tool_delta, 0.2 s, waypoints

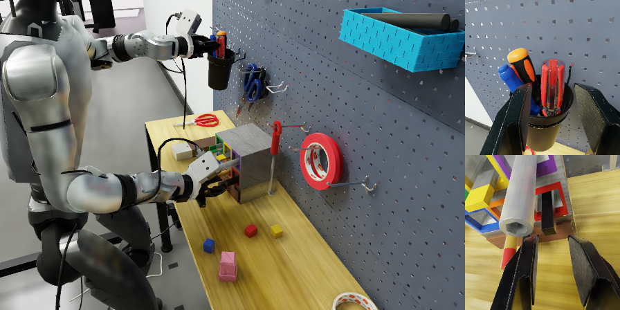R -27 535 693, 71 41 58, 47 34 -82, 25. L -55 288 1013, 71 11 70, 69 12 -72, 38. Camera 605, 0 55 84, 100 0 0

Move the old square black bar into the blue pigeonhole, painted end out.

R502497511501501500501 L500500500500500500501
